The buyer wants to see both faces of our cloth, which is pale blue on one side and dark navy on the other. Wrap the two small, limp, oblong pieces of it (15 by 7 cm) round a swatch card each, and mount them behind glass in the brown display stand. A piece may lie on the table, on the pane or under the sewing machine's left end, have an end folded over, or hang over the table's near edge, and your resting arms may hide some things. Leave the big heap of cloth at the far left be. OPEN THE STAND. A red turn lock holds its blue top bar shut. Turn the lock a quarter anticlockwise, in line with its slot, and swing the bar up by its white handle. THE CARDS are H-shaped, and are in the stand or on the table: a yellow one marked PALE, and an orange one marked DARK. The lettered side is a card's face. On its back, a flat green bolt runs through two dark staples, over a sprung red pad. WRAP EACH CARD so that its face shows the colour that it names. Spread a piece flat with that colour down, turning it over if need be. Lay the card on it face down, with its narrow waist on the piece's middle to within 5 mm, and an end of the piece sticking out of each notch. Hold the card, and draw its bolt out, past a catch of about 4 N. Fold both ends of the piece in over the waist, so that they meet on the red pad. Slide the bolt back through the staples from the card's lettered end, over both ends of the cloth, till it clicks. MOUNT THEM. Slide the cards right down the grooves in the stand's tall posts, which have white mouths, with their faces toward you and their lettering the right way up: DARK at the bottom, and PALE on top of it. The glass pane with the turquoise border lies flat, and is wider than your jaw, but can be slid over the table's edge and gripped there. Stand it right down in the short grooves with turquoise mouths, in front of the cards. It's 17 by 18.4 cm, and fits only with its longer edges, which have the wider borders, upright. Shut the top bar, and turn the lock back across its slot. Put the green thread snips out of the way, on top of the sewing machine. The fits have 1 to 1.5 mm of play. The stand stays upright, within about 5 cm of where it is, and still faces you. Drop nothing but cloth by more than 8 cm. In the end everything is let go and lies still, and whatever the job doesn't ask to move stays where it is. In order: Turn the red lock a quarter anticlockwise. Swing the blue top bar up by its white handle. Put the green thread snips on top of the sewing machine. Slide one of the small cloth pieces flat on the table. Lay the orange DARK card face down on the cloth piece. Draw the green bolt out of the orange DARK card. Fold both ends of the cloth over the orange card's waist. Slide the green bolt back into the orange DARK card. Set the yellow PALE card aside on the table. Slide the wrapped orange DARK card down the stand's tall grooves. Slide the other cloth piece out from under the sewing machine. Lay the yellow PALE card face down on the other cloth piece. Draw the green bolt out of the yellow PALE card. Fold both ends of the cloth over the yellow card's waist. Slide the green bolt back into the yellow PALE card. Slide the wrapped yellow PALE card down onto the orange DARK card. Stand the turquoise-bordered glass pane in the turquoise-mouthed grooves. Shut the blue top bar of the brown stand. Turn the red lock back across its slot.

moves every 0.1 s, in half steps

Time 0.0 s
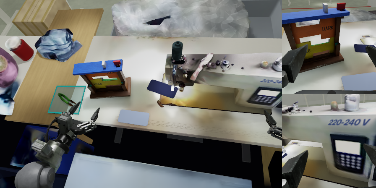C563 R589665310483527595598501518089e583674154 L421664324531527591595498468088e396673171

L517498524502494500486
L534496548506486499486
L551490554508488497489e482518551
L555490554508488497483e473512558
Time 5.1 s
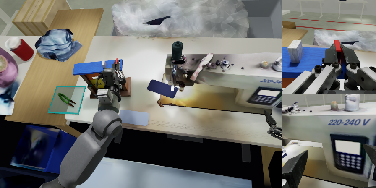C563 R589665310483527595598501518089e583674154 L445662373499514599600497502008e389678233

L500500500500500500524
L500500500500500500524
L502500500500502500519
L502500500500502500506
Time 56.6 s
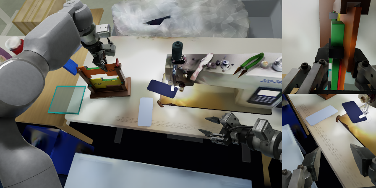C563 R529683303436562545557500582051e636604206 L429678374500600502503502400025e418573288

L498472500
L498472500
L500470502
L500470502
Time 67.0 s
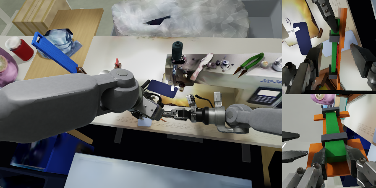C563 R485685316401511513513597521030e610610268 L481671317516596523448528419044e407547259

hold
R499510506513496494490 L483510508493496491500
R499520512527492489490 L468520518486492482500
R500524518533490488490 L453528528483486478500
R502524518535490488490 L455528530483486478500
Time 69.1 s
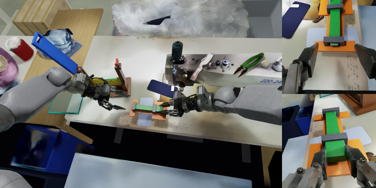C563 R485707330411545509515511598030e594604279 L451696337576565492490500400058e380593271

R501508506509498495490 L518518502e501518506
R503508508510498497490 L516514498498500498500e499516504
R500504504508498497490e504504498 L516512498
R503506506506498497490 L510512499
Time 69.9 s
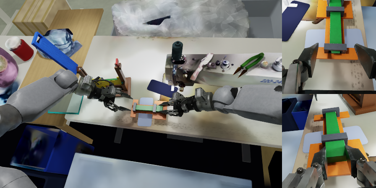C563 R485709332413548511512501599030e593604280 L455701337576564492491499400058e381596273

L504502500
hold
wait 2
L506514499
L512524499
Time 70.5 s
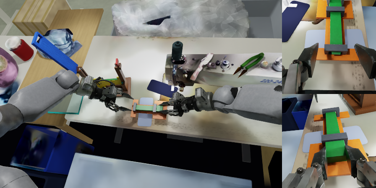C563 R485709332413548510512501599030e593604280 L457702336576564492490499400058e382597274

L512528497500500498500
L504516501
L502514502
L504512503
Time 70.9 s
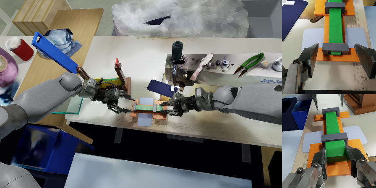C563 R485709332413548510512500599030e593604280 L458706336577563492490499400058e383599275

L506516501e496520500
L504516501e494524499
L504514503502500498500
L504514503
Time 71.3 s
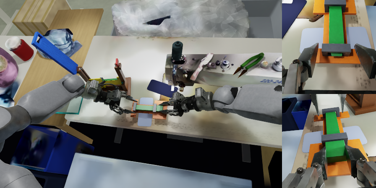C563 R485709332413548510512500599030e593604280 L460709336577563492490500401058e382602276

L500510502
hold
hold
hold
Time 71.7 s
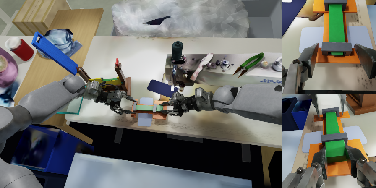C563 R485709332413548510512500599030e593604280 L460710336577563492490500401058e383603276

L498500502500498500460
L500500500500500500460
L500500498500500500460
L500500498500500500460
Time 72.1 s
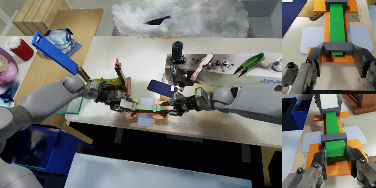C563 R485709332413548511512500599030e593604280 L460710336577563492490500400042e383603276

L500500500500500500460
L500500500500500500460
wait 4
R508500497
R518500496
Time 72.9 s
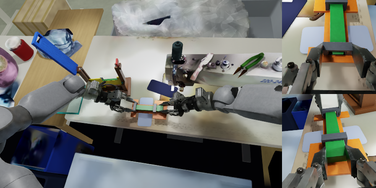C563 R486709332413548510512500599030e594604280 L460710336578563492490500400042e383603276

R524500497
R526502497
R538502495 L496502500
R548502494e539508475
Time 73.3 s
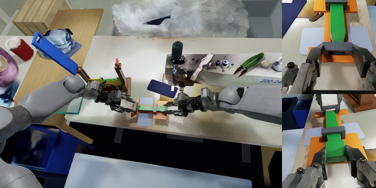C563 R491709331413548510511500599030e597603277 L460710336578563492490500401042e383603276

R556502493e545510470
R556500495
R552500494
R546502494
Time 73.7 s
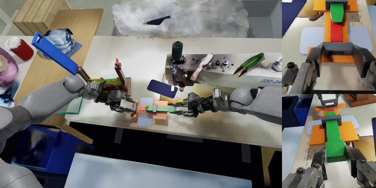C563 R501709330412547510512500599030e604604273 L460710336578563492490500401042e383603276

R538502495
R522502497e522510483
R520502498e522512483
R518502498
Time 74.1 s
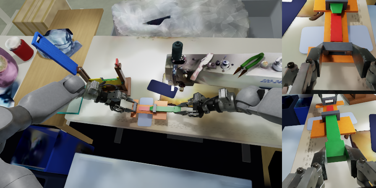C563 R505708329413548510512500599030e607605270 L460710336577563492490500400042e382603276

R520502498
R518502498
R520502498
R520504498
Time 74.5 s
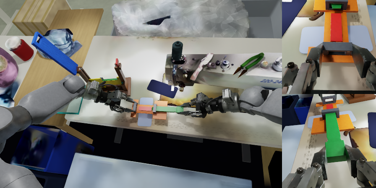C563 R509708329413547510512500599030e609605268 L460710336577563492490500400042e382603276

R518504500e516510486
R510502501e513510488
hold
hold
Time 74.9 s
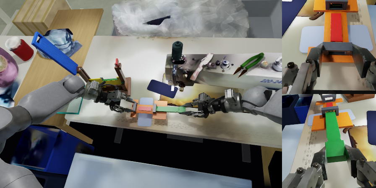C563 R510709329413548510512500599030e611606267 L459710336577563492490500400042e382603276

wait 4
R500506500 L500504500
R498512500 L500508500498498502490
R498514502498500500490 L498512500499498504490
R496514500 L498512498
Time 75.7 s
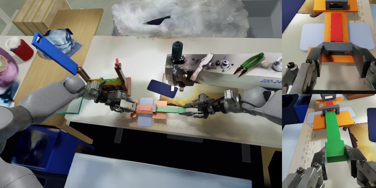C563 R510711329413548510512501599030e610608267 L459711337577564493491500400042e383603276

R496514500 L500512498500500504490
R496514500498500498490 L500514498
R496514500 L501514496500500502490e496510499
R496514500e500518500 L502516498e496514497
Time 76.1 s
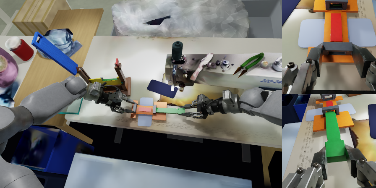C563 R510714329413549510512502599030e609609268 L459714337575566494491500400042e383604276

R498512500e504518498 L502510498
R498510502 L500510500
R500512502 L500512502
R498512500 L500512500
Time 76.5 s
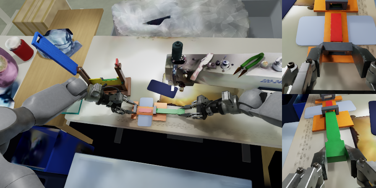C563 R510716329413549510512502599030e609612268 L459716336575565494492500400042e383605277

R498506498 L502506500
hold
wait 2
L500502500500500502515
L500502498498500502515
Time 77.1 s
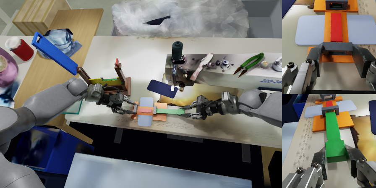C563 R510716329413548510512502599030e609612268 L459717337575566494492500400046e383606277

L500500498498500500513
L500498498500500500505
hold
hold
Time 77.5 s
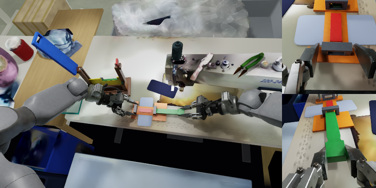C563 R509716329413548510512502599030e609612268 L459717336575566494492500400055e383605277

hold
L500472500
L502444502500500502500
L512452515502500516495
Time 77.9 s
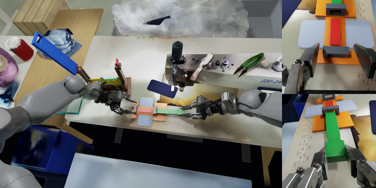C563 R509716329413548510512502599030e609612268 L458711337573568494493499400055e383601276

L521478522503500528495
L529494525504502534490
L527500525505500538493
L526504527505500540489
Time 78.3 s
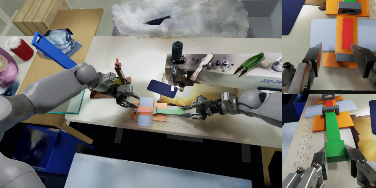C563 R509716329413548510512502599030e609612268 L463710343553584497494500400045e391592281

L527502525505502538492
L526504527505502538489
L524504527505500538492
L522504532505500538489
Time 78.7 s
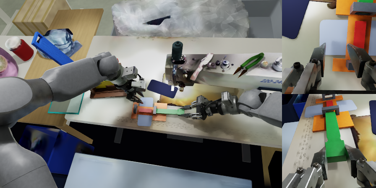C563 R509716329413548510512502599030e609612268 L467712347528596498494500400033e407585288

L520502534505500538493
L520510528506500532492
L515516522505500522495
L506516513501500512500e526518513
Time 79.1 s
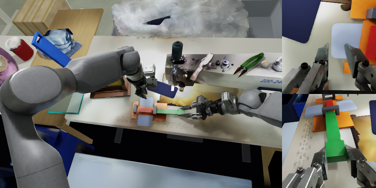C563 R509716329413548510512502599030e609612268 L470713352510599501494502400025e421583293

L501516506e505520509
L502516502
L500518502
L500518502
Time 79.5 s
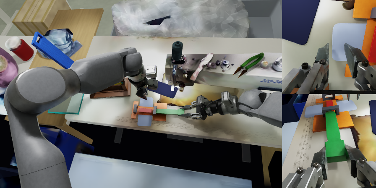C563 R509716329413548510512502599030e609612268 L470716352508600501494502400025e422586294

L500516504
L502516502
L502512502
L502506502
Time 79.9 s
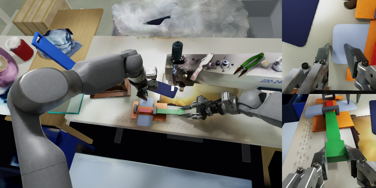C563 R509716329413548510512502599030e609612268 L470719352508600501494501400025e422588295

hold
hold
hold
L500502500500500502475
L500502500500500502475
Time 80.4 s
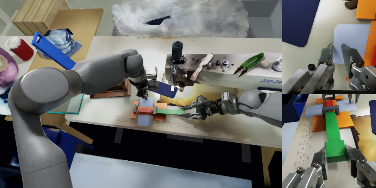C563 R509716329413548510512502599030e609612268 L470719353508600501494502400012e422588295

L500500500500500500484
L498500502500500500492
L498500500500500500492
L500500500500500500492
